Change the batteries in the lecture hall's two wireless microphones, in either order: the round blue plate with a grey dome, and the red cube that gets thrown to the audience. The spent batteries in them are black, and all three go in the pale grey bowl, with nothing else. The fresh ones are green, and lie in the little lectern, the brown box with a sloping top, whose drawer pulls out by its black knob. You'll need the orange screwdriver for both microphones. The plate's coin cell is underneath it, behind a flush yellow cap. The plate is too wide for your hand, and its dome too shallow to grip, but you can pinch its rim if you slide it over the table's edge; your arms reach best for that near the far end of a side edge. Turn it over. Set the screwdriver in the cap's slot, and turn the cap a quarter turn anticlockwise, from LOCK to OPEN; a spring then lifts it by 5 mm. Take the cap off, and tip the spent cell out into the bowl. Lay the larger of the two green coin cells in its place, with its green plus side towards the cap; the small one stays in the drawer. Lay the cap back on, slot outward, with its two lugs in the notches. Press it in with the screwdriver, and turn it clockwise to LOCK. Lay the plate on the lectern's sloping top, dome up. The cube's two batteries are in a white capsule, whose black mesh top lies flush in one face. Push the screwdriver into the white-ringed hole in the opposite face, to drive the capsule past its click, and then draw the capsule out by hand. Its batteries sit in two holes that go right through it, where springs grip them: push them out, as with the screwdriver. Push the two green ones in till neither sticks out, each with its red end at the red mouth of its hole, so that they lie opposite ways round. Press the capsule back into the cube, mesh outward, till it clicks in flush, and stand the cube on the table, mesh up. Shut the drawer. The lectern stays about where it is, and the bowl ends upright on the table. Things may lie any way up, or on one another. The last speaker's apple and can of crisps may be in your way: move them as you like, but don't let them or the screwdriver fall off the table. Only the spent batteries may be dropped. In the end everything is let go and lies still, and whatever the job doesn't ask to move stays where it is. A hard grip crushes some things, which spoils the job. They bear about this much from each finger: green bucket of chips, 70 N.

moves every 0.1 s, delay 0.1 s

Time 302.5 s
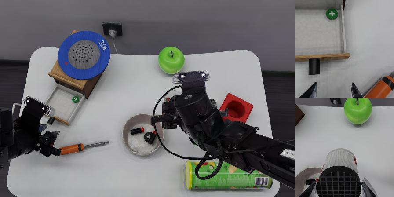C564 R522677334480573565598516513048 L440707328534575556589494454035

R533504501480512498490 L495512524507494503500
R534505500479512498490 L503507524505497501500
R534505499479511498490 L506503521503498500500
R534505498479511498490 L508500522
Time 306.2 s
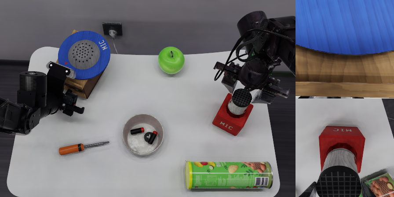C564 R561681341502600500589498454048 L447712358526573563592501461035

L500498502
L500498501
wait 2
R500501500
R500502500
R500505500
R500508500
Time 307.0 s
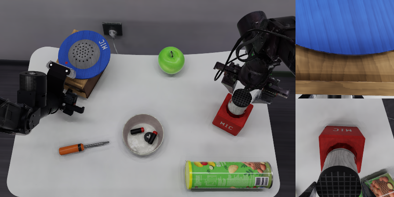C564 R561681341502600500589498454048 L447712359526573563592501461035

R500506500
R500506500
R500507500
R500507500
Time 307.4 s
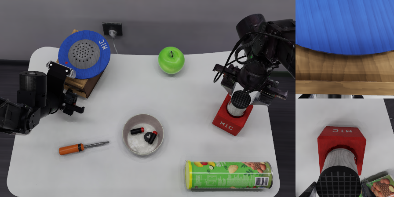C564 R561683341502600500589498454048 L447712359526573564592501461035

R500507501
R500508501
R500507500
R500507500
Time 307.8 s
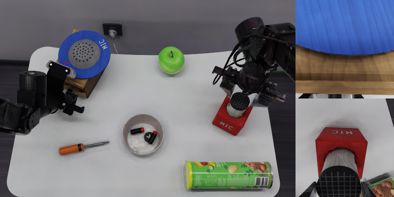C564 R561686341502600500589498454048 L447712359526573564592501461035

R500508500
R500508500
R500508501
R500508501
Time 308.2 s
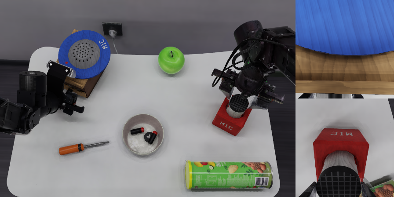C564 R561688341502600500589498454048 L447712359526572564592501461035

R501507500
R500507500
R500508500
R500507500
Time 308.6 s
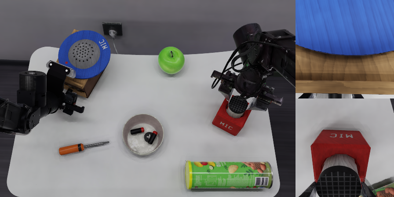C564 R561691341502600500589498454048 L447712359526572564592501461035

R500507500
R500508500
R500508500
R500507500
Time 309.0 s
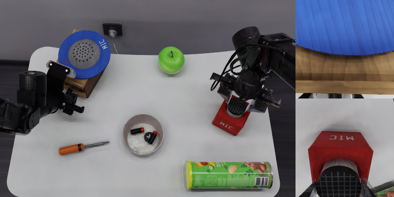C564 R561693341502600500589498454048 L447712359526572564592501461035

R500508501
R501508500
R501508500
R501509500
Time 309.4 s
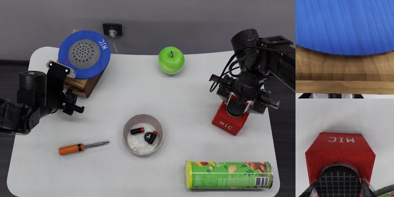C564 R561695341502600500589499454048 L447712359526572564592501461035

R501508499
R501507499
R501506499
R501505499
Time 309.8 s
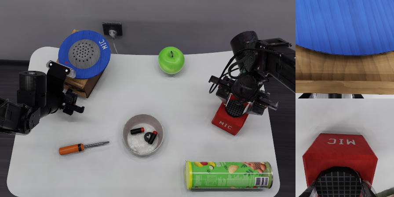C564 R561697341501600500589499454048 L447712359526572564592501461035

R500500500
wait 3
R501501499500500500514 L499501497
R501501500500500500510 L498501495
R500501500500500500506 L494496486500500500508
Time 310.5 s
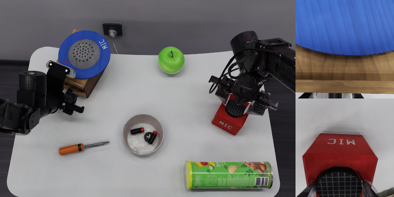C564 R561697341502600500589499454054 L447711359526572564592501461035

L490494476499501500508
R500496499 L488495471497500501523
R500493499 L490498472495500502519
R500491499 L492500476494500502509
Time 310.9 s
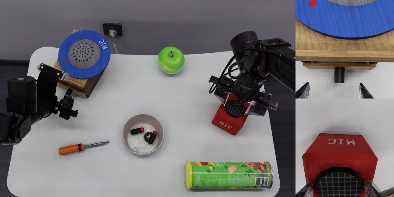C564 R561697340502600499589498454057 L445704353527568568592502461061

R499489501 L493504477493501501500
R499490501 L493507478493500501500
R499493500 L495508481494500502500
R499495500 L496509483494500502508
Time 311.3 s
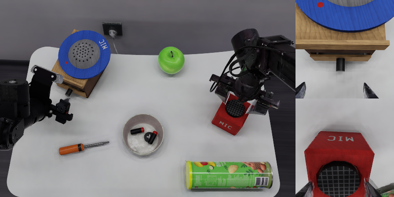C564 R561695340502600499589498454057 L443701350528568568592502461061

R499496501 L495509483494500502508
R499496501 L495509482494500502500
R500497501 L495508482494500501500
L496509483493500501500
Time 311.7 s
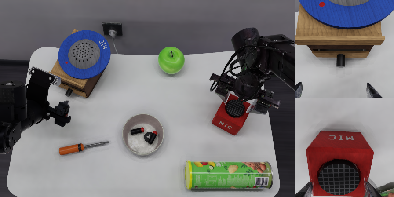C564 R561694341502600500589499454057 L442699348527568568592502461069

R500499500500500500460 L497511486493500501500
R500499500500500500460 L498513487493500502500
R500500500500500500475 L498513488494500502500
R500500500500500500493 L497513488494500501500
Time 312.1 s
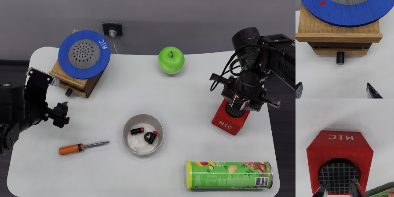C564 R561693341502600500589499454022 L442698347527568568592502461069

L497513489494500501500
L498510491495500501500
L500507494497500501500
L500504497
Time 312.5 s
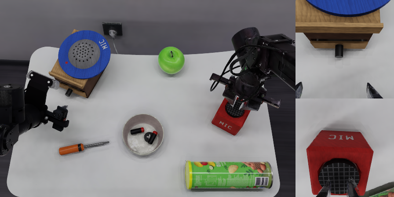C564 R561693341502600500589499454018 L441701344527571565592501461069

L499502499
hold
hold
hold
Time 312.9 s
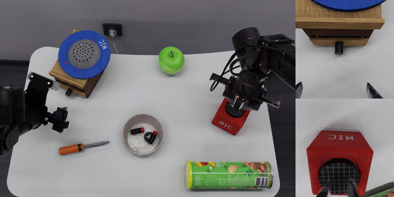C564 R561693341502600500589499454018 L441701344526572564592501461069

hold
R500501500
R500503500
R500506500
R500509500
R500512500
R500513499
R500513499
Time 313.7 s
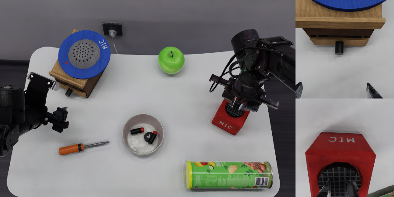C564 R561695341501600501589499454018 L441701344526572564592501461069

R500514499
R500515499
R500515499
R500518499
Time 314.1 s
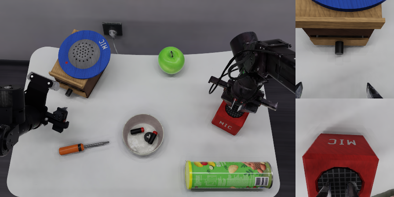C564 R561697341501600501589499454018 L441701344526572564592501461069

R500521499
R500500500
hold
R500503499
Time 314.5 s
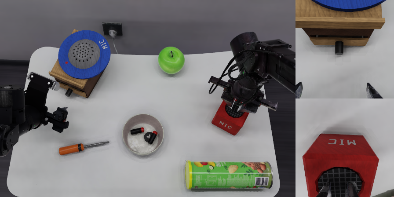C564 R561697341501600501589499454018 L441701344526572564592501461069

R500503498
R500503498
R500503499
R500498498
R500492498
R500479499500500500510
